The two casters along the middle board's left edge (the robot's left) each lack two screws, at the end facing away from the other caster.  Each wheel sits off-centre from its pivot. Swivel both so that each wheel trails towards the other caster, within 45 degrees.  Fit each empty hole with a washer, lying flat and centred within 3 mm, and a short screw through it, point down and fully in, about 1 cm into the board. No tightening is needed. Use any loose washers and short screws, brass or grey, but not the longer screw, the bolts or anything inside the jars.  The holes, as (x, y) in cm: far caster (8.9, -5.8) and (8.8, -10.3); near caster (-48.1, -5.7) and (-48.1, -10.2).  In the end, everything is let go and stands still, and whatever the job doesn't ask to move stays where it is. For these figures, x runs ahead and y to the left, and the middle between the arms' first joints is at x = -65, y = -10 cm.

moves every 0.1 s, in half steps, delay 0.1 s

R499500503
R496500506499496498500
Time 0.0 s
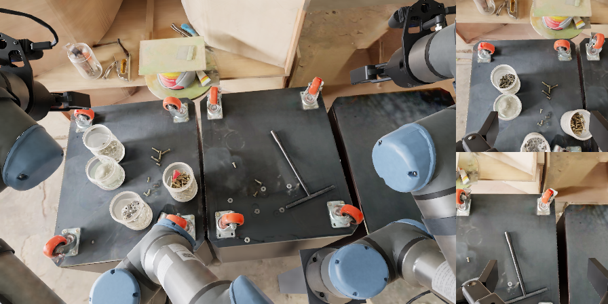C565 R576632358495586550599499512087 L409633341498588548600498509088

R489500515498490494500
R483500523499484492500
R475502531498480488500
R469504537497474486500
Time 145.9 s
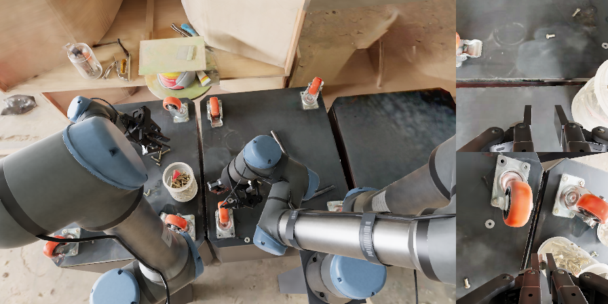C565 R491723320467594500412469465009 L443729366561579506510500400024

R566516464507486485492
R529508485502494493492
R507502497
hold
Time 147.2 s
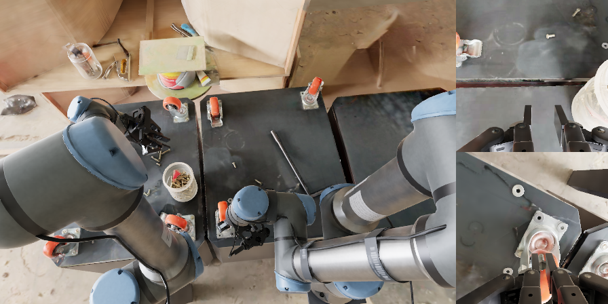C565 R498743298488599509418496443009 L443729366561579506510500400024

R501522480507494495492
R500506496
R500502500
hold
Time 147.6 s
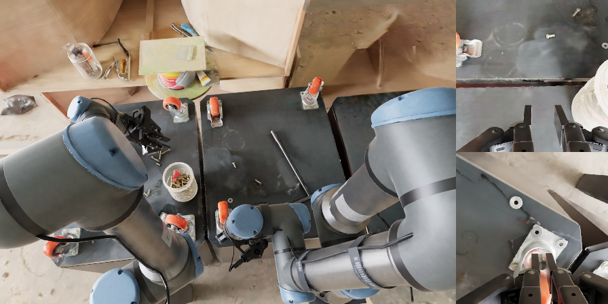C565 R498746296490599512419499441009 L443729366561579506510500400024

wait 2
L509506501501506502500
L533520502504522509500
L567540502506544517500
L601558500509564524500
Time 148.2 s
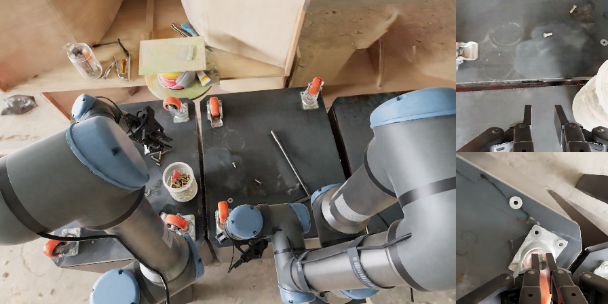C565 R498746296490599512419499441009 L447731366559581502501501400024

L625572498512580527500
L643580495516592530500
L652584489518598530500
L656582484517596528500
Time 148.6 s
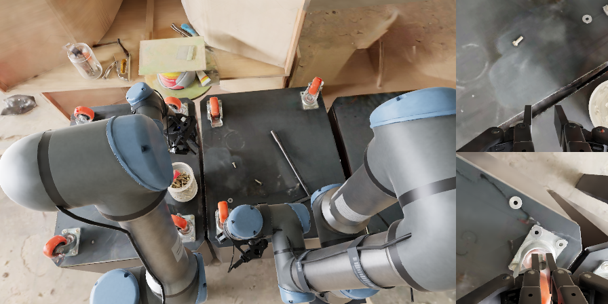C565 R498746296490599512419499441009 L473745366535592482444505417024

L650576478516590526500
L634564475517578521500
L605550477513562517500
L566532483508538510500
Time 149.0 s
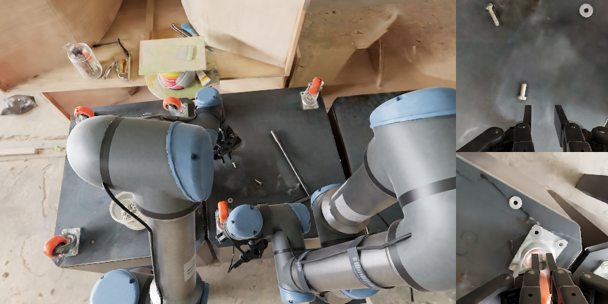C565 R498746296490599512419499441009 L495756362513597479412502452024

L529516491504516505500
L507504495
L501502497
hold
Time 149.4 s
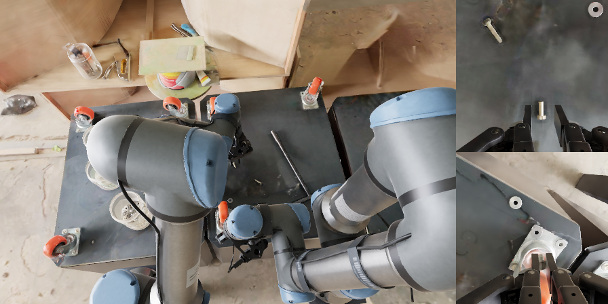C565 R498746296490599512419499441009 L501759361508598481407500463024

hold
R501510502 L501504497
R501518502 L501506497
R503526501 L501508497
R503526501 L500508496
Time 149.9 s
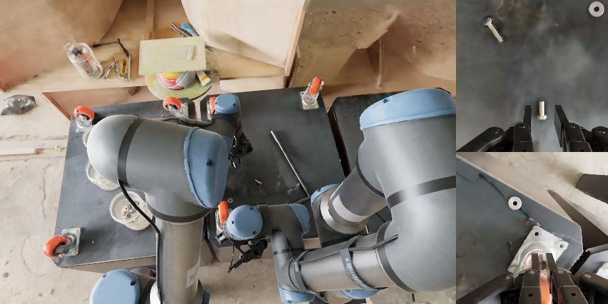C565 R498748296490599512419499441009 L501759361508598481407500462024

R503528501 L500508496
R501528502 L500508496
R503528501 L500508496
R503528501 L500508496
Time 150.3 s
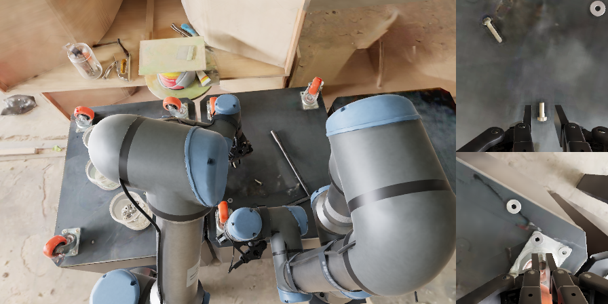C565 R498753296490599512419499441009 L501760361508598481407500462024

R503528501 L500508496
R500526500 L501510497
R501526502 L500510496
R501526502 L500508496
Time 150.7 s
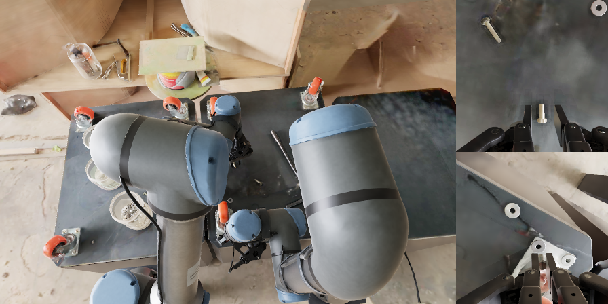C565 R498758296490599512419499441009 L502761361508598481407500462024

R503522501 L501506497
R503518501 L501508497
R503510501 L501510497
R500506500 L501508497
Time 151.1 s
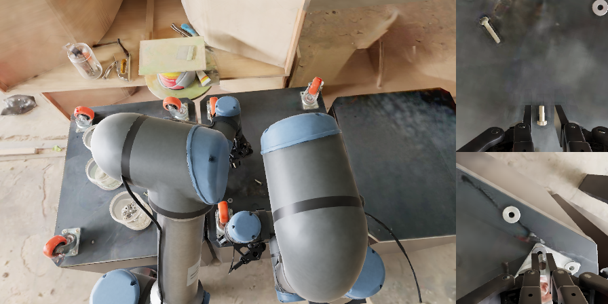C565 R498762296490599512419499441009 L502762361508598481407500462024

L500508496
L500508496
L500508496
L500508496
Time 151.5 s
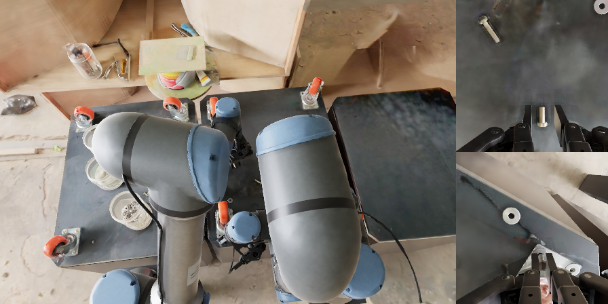C565 R498762296490599512419499441009 L502763360508598481407500462024

L500508496
L500510496
L501508497
L500508496
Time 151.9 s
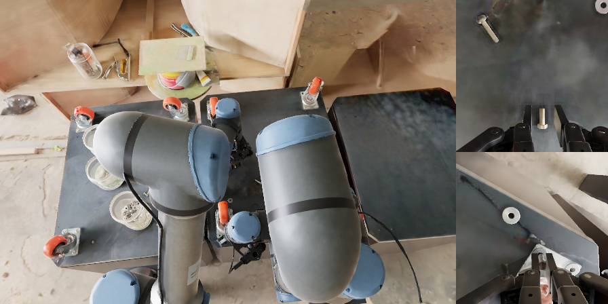C565 R498762296490599512419499441009 L502764360508598481407500462024

L502510495
L502514495
R500502500 L502512495
R500504500 L500510496
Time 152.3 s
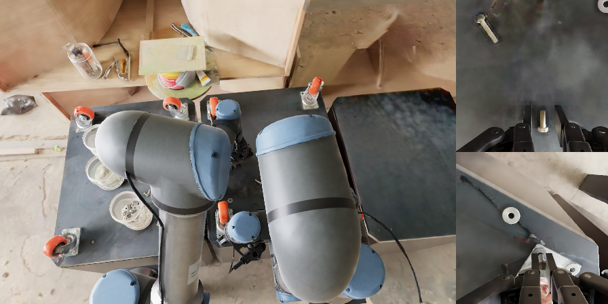C565 R498762296490599512419499441009 L502765360508598481407500462024

R500504500 L501506497
R500504500 L501504497
R500506500
R500508500
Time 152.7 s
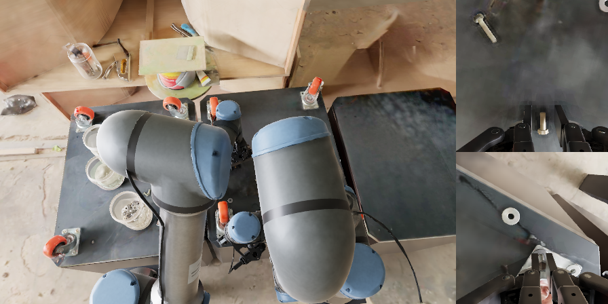C565 R498763296490599512419499441009 L502766360508598481407500462024

R500508500
R500506500
R500506500
R500504500
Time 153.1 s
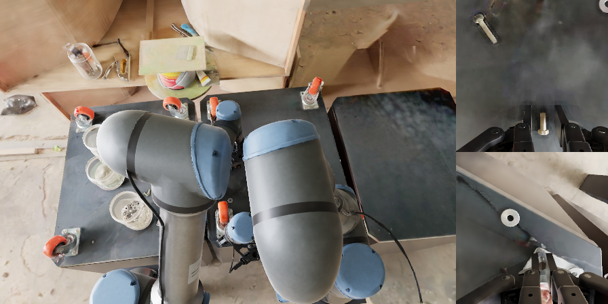C565 R498764296490599512419499441009 L502766360508598481407500462024

R500502500500500500516 L499502498498500501475
R500500500500500500516 L499502498498500501475
R500500500500500500516 L500500500500500500477
R500500500500500500507 L500500500500500500493
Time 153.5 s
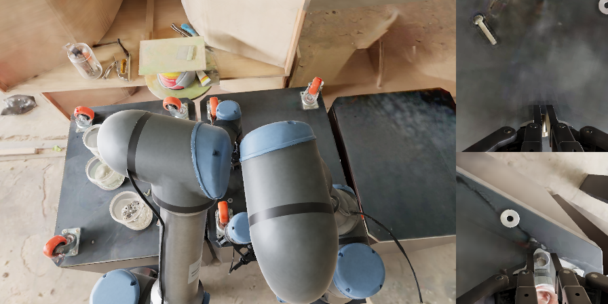C565 R498765296490599512419499441025 L502766359508598480407500462004

hold
hold
R500496500 L499494503
R502490499 L500490504
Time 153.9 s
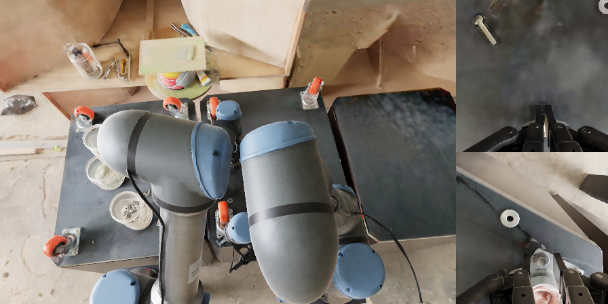C565 R498765296490599512419499441025 L502766359508598480407500462004

R501480497 L498478507
R503472497 L497472508
R503468497 L497466508503516497496
R503468497 L497466508503532492496
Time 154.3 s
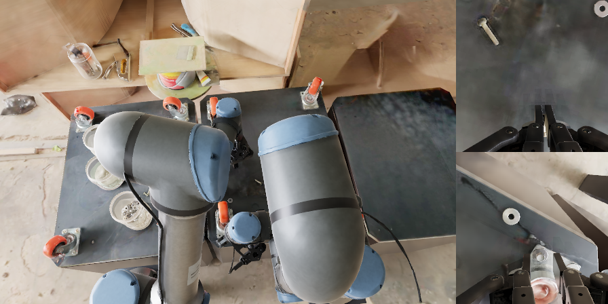C565 R498761295490599512419499441025 L502763360508598480407500463004

R503470497 L497476508508566486496
R502470495 L498488505508590482496
R505470496 L499498503509606479496
R505468496 L499498503509606479496
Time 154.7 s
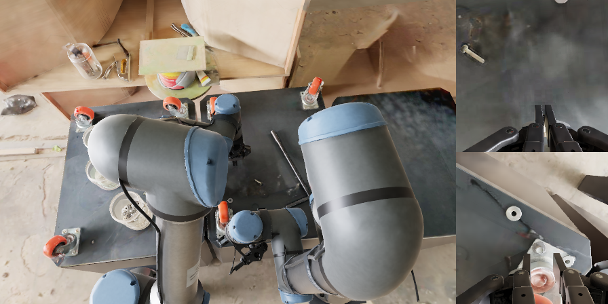C565 R499755295490599512419499441025 L501760360508598480401509506004

R505468496 L499498503509604479496
R502470495 L499498503509600479496
R501480497 L498498501506566487496
R499482498 L498498501506560487496
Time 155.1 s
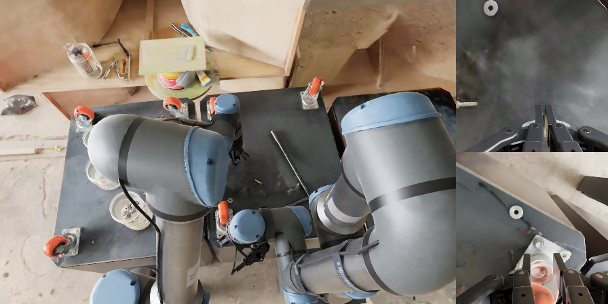C565 R500750294490599512419499441025 L502760361508598480426519565004

R501482497 L498498501506562487496
R501480497 L498498501506570487496
R501482497 L499498503503538492496
R501482497 L499498503501514497496
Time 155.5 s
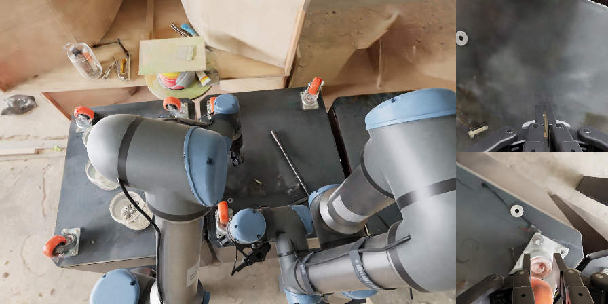C565 R500747294490599512419499441025 L501759361508598480460521589004

R501482497
R502484499
R500486500
R499488498
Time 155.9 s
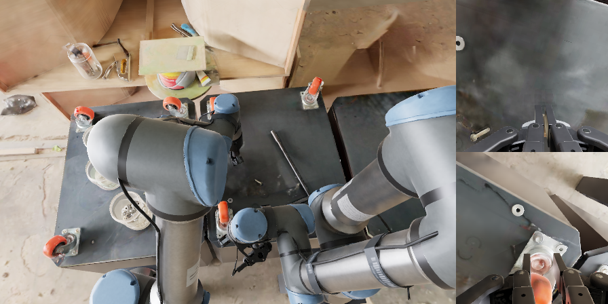C565 R500744293490599512419499441025 L501759361508598480460521589004

R499490498
R501490497
R500490500
R499490498
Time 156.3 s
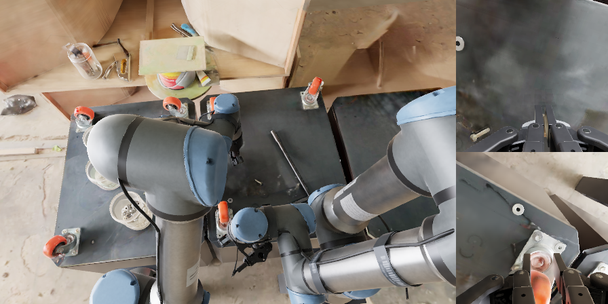C565 R501742293490599512419499441025 L501759361508598480460521589004

R500494500
R500494500
R500494500
R500492500
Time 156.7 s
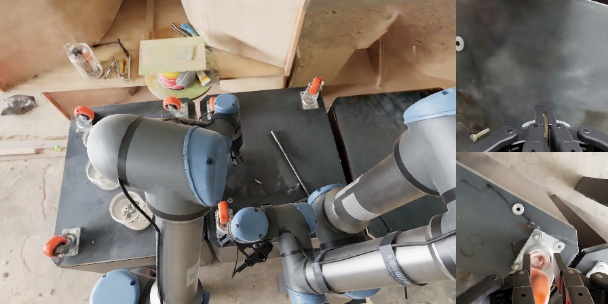C565 R501741293490599512419499441025 L501759361508598480460521589004

R502494499
R500494500
R499494498
R500494500
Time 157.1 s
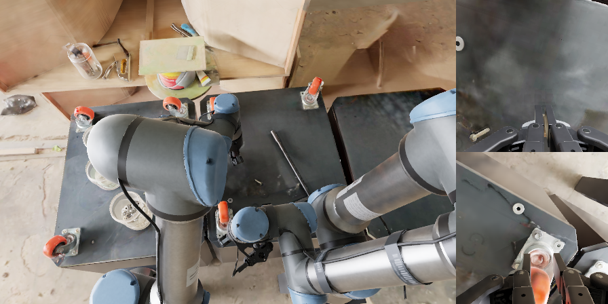C565 R501740293490599512419499441025 L501759361508598480460521589004

R502494499
R500494500
R500494500
R499494498
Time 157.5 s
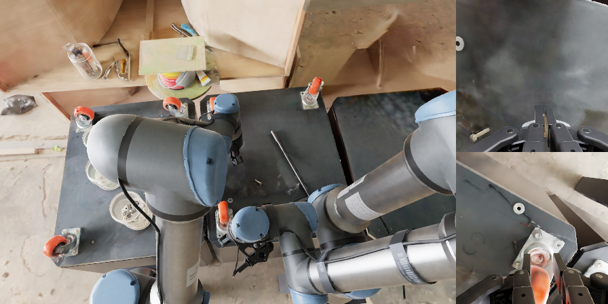C565 R501739293490599512419499441025 L501759361508598480460521589004

R502496499
R499498498
hold
hold
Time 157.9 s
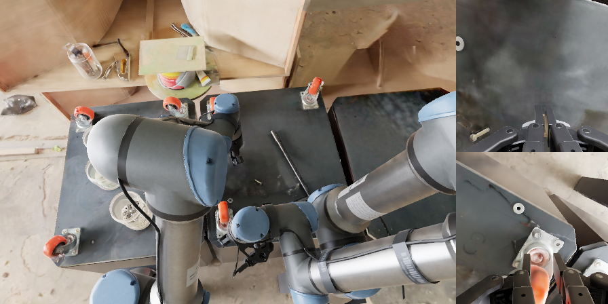C565 R501738292490599512419499441025 L501759361508598480460521589004

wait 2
L500484496502502495496
L503442484511510479496
L506392466524520461496
L508358448535530451496
L511354438541534450496
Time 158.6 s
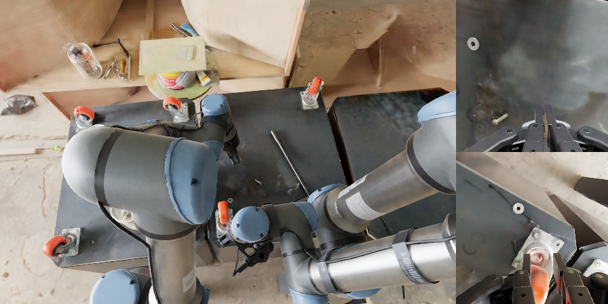C565 R501738292490599512419499441025 L502743356526596491474516595004

L511376438539530457496
L508418454530520472496
L504464477515510488496
L502492493
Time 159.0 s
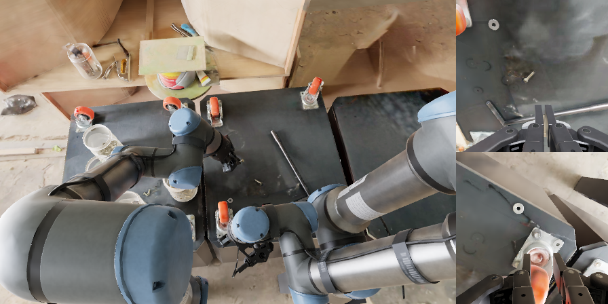C565 R501738292490599512419499441025 L504726347545589504490500600004

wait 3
R501498502498502501500
R501498508494506502500
R502496516489510504500
R501494525484516508500
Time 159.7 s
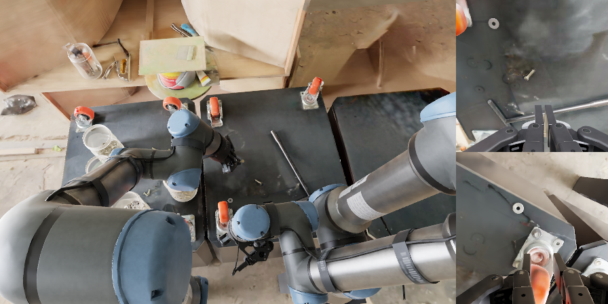C565 R501738293489599510418497443025 L504726347545589504491500600004

R503490535479520512500
R501484547476524516500
R502478557474526521500
R502470568476528526500
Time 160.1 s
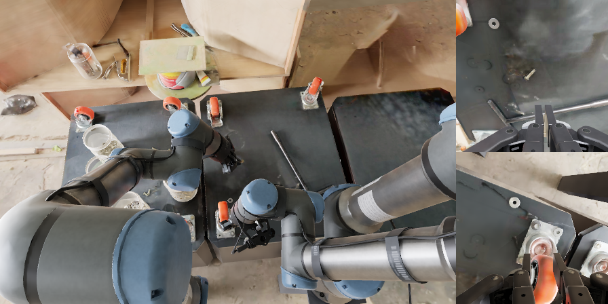C565 R501736300482598499412483455025 L504726347545589504491500600004

R506464579478528532500
R511456590483528534500
R520452599486528537500
R530446602491528540500
